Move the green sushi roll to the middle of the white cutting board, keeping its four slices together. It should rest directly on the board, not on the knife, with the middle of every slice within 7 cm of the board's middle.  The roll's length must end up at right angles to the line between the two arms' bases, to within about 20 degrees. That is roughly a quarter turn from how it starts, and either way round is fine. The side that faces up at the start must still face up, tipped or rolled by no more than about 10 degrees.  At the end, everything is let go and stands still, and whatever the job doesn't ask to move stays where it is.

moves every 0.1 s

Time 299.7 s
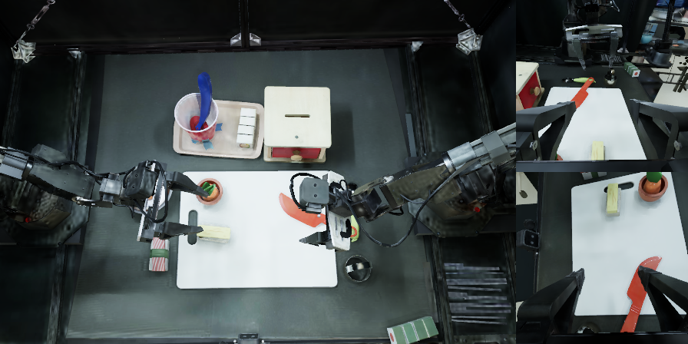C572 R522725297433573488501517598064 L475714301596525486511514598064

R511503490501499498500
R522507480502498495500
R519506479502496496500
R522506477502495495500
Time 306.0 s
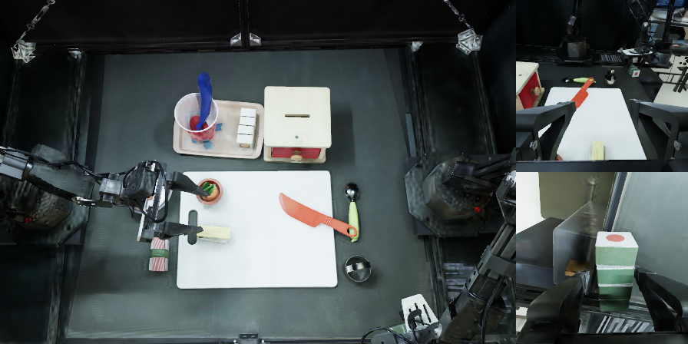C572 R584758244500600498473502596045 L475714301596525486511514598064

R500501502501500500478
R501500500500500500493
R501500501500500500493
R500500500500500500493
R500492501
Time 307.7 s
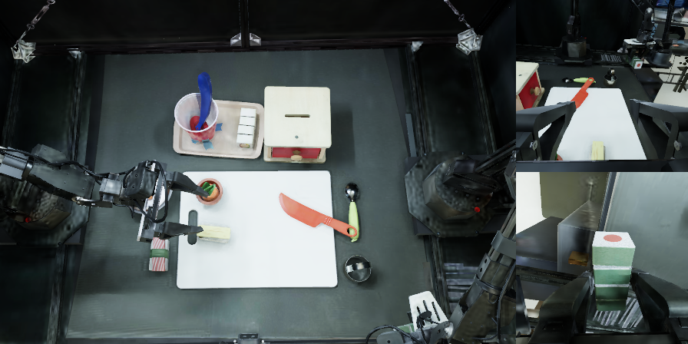C572 R583746245499600498473501596038 L475714301596525486511514598064

R500499498
hold
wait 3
R493492510500494500490
R486483519500488499490
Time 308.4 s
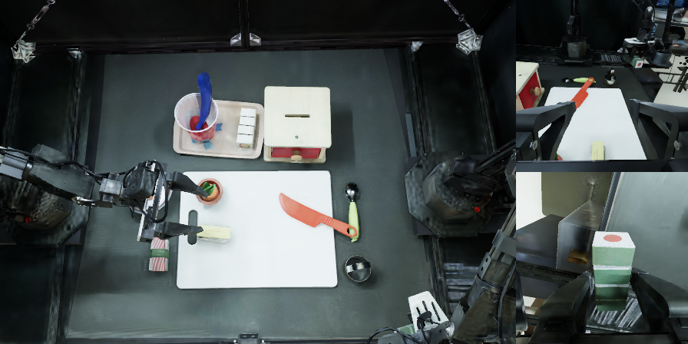C572 R583744245499600498467502594038 L475714301596525486511514598064

R476480527500487500490
R471483532501489500490
R471486533502489499490
R481492526502493499490
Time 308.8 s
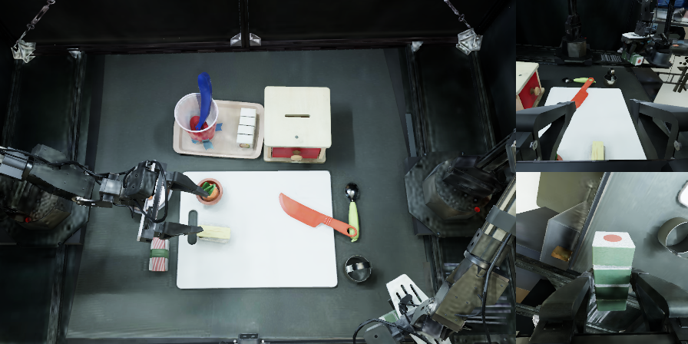C572 R574738252499600497452502588038 L475714301596525486511514598064

R479494524501494499490
R477495526501491499490
R470493530501490499490
R477495523501494499490
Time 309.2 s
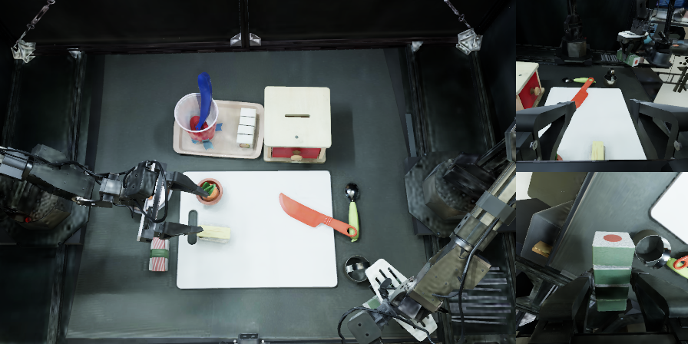C572 R564735261500600498441501580038 L475714301596525486511514598064

R476495521500494500490
R472495522500492500490
R466494527500491500490
R474496520500495500490
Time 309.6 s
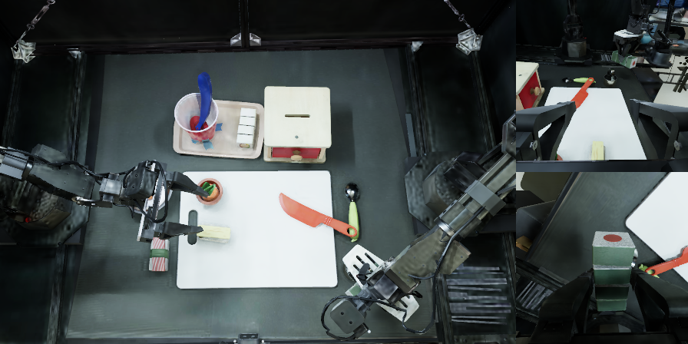C572 R555733268499600498431501573038 L475714301596525486511514598064

R475499519500494500490
R472501521501491499490
R465501526500490499490
R474501521500495499490
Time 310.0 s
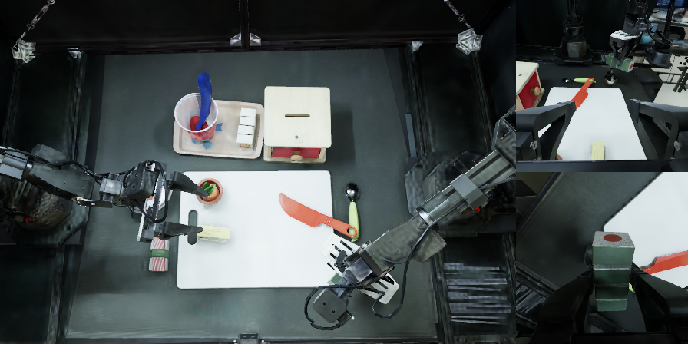C572 R545732274499600498423500564038 L475714301596525486511514598064

R474503520500494499490
R472504521501491499490
R466505524500490499490
R474504520500494499490
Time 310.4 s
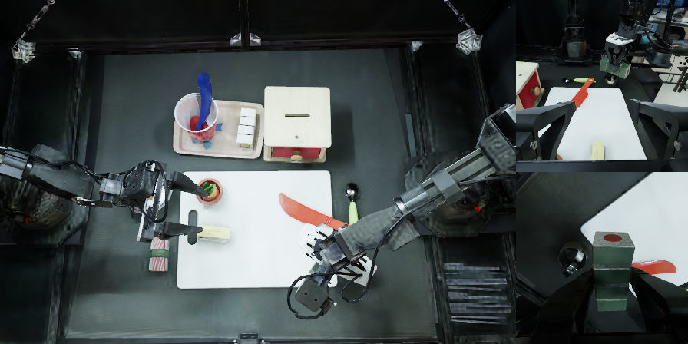C572 R535733280499600499415500553038 L475714301596525486511514598064

R475506520500493499490
R471507520500490500490
R465509524500488500490
R475507519500493500490
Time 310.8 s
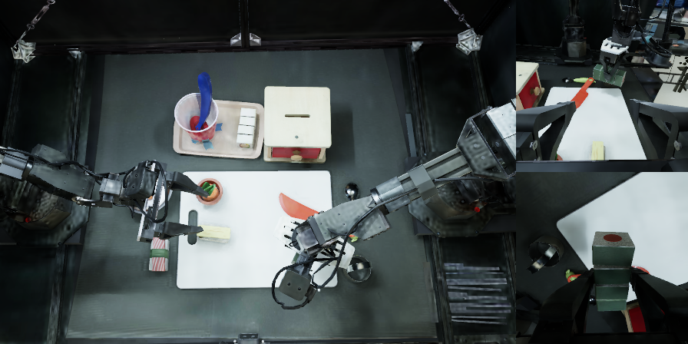C572 R526735286499600499409500541038 L475714301596525486511514598064

R475509519500492499490
R471511519500488500490
R471512521500488499490
R469515522500487500490
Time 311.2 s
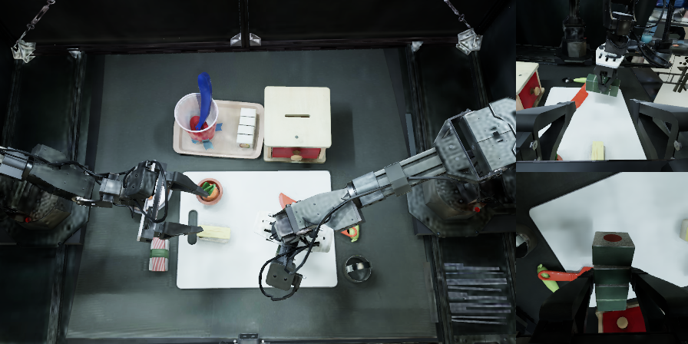C572 R516738291499600500403500525038 L475714301596525486511514598064

R469518522500484500490
R477514516499488500490
R479516515500487500490
R480518514500485500490
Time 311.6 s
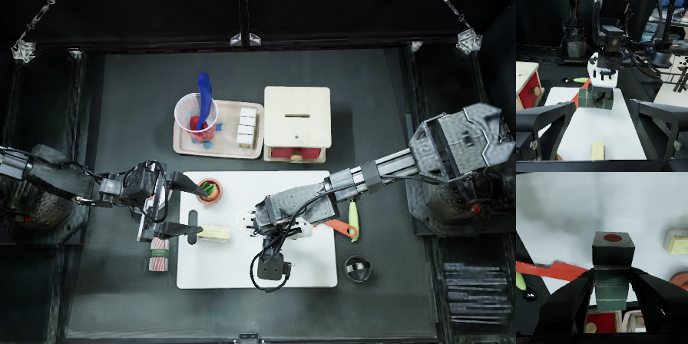C572 R509743295499600500400499508038 L475714301596525486511514598064

R485515511500489500490
R488515510499494500490
R489516509499497500490
R490516508500498500490
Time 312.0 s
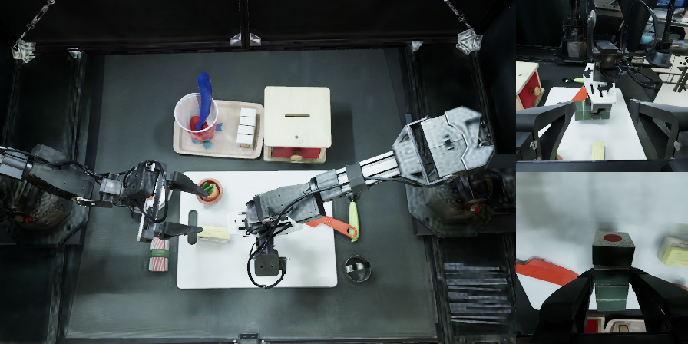C572 R504749297500600500400500494038 L475714301596525486511514598064

R492514508
R495509505500500500490
R497508505
R497508505
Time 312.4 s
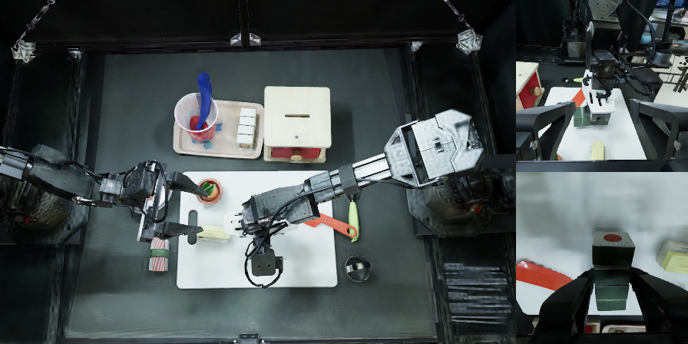C572 R503753298499600500400499493038 L475714301596525486511514598064

R498509505
R498509505
R498509505
R498507504
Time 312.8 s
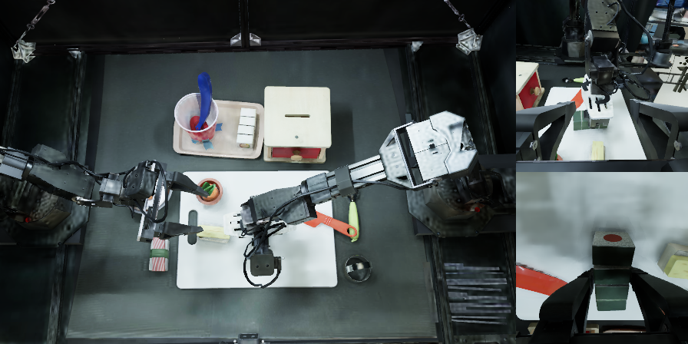C572 R502756298499600500400499493038 L475714301596525486511514598064

R499504505
R500501504
R500501505
R500500504
R500501504
R500500504
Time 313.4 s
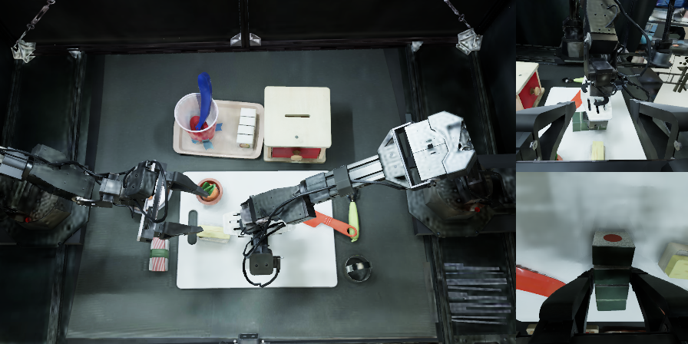C572 R502756299499600500400499493038 L475714301596525486511514598064

R500500503
hold
hold
hold
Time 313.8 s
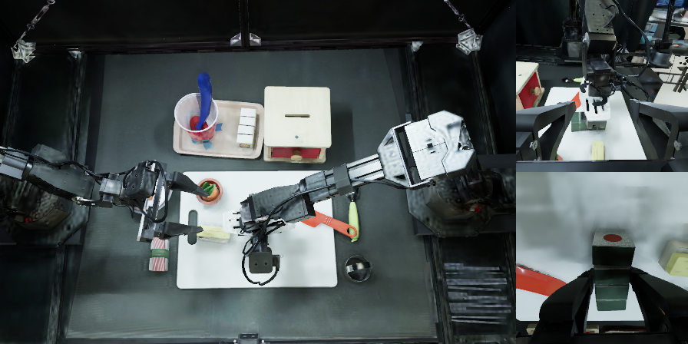C572 R501756299499600500400499494038 L475714301596525486511514598064

R500500500499500500527
R501500500500500499527
R501499500500500499520
R500498500
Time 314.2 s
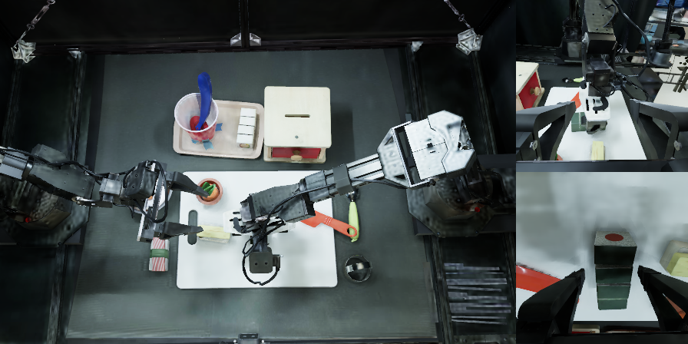C572 R502756299500600500400500494063 L475714301596525486511514598064

R499490500
R499482500
R499469500
R499457500
